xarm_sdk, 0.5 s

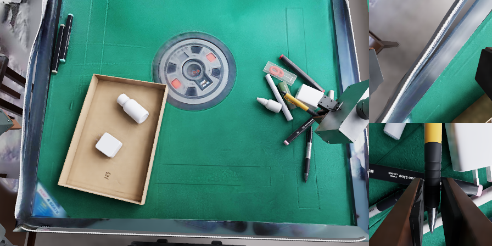R 531 -337 47, 14 17 -97, 79 -62 0, 12. L 460 451 92, 26 1 -96, 63 -76 17, 72. Camera 337 -16 758, 24 4 -97, 3 -100 -3
right.set_servo_cartesian([531.2, -337.2, 47.5, 179.8, -12.8, 51.9])
right.set_gripper_position(140)
left.set_servo_cartesian([459.7, 450.8, 92.1, 170.2, -11.8, 41.9])
left.set_gripper_position(850)

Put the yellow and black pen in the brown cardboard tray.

right.set_servo_cartesian([532.0, -336.5, 62.0, 180.0, -13.3, 51.1])
right.set_gripper_position(0)
left.set_servo_cartesian([458.4, 450.8, 89.9, 170.2, -11.8, 41.9])
